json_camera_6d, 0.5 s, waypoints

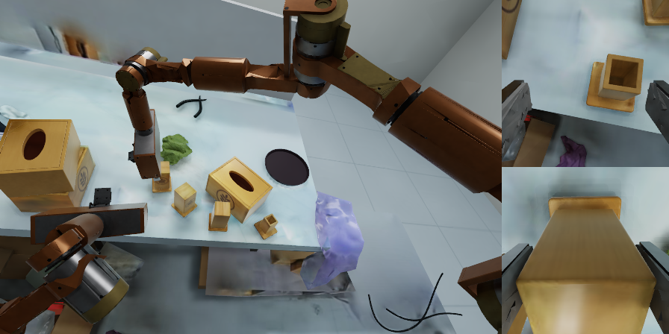R -265 8 669, -13 61 78, -24 -78 58, 42. L -307 98 524, -34 3 94, 94 -2 34, 54. Base. Head -27 53. Camera 642, 26 -63 -74
{"right": {"position": [-0.265, 0.008, 0.669], "rotation": [-0.961, 0.110, -0.252, -0.240, -0.781, 0.576], "gripper": 0.042}, "left": {"position": [-0.307, 0.098, 0.524], "rotation": [-0.031, -0.999, 0.019, 0.940, -0.022, 0.339], "gripper": 0.054}, "base": [0.000, 0.000, 0.000], "head": [-0.477, 0.919]}

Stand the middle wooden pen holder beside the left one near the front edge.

{"right": {"position": [-0.236, -0.036, 0.617], "rotation": [-0.970, 0.086, -0.227, -0.208, -0.777, 0.594], "gripper": 0.037}, "left": {"position": [-0.305, 0.094, 0.528], "rotation": [-0.030, -0.999, 0.025, 0.939, -0.020, 0.343], "gripper": 0.054}, "base": [0.000, 0.000, 0.001], "head": [-0.475, 0.919]}
